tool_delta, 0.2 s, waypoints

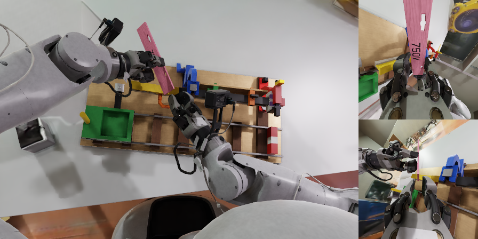R 84 706 229, -53 21 83, 72 63 30, 19. L 35 705 312, 70 65 30, 59 -76 26, 32. Camera 868, 13 96 24, 99 -14 0

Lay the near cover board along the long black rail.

R502499508500500500499 L500500500500500500468
